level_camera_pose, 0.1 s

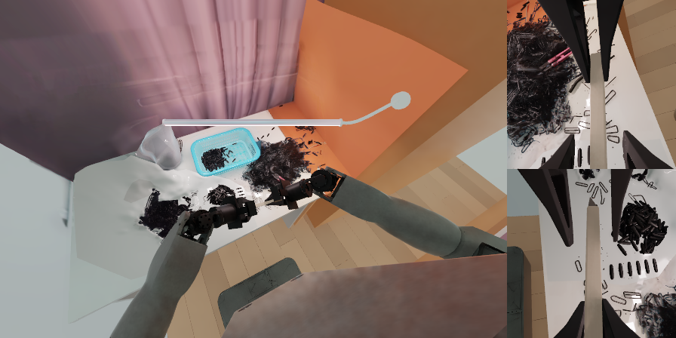R 60 619 234, -75 66 -8, -25 -18 95, 13. L -6 614 214, 68 61 41, 24 34 -91, 36. Base. Head -26 58. Camera 742, 1 86 52, 100 -1 0
R515655309425566492475482595013 L498654303568561541524534409036 B500500500 E500500

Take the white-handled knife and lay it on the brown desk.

R515655309425566492475482595003 L498651303569560541524535409040
